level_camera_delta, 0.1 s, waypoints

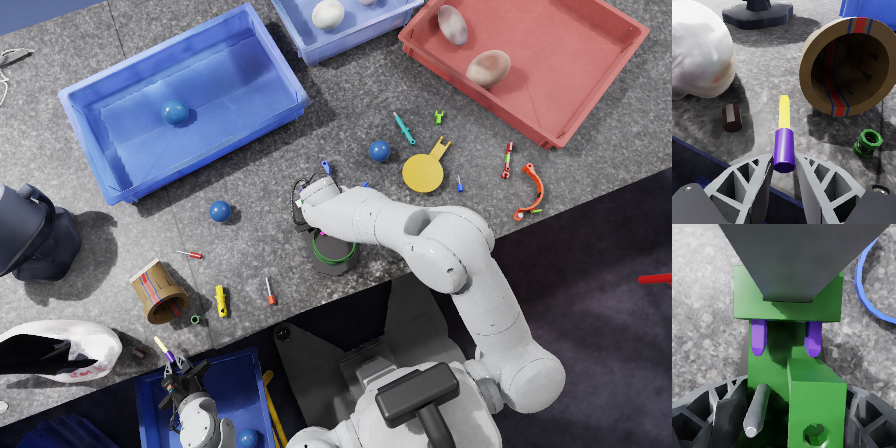R -35 1123 289, -8 99 13, 87 0 50, 44. L -415 1181 -70, -56 60 57, 71 0 70, 15. Camera 1257, 0 97 24, 100 0 0

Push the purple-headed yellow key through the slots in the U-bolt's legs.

R500499500499500499456 L500475500500500500485
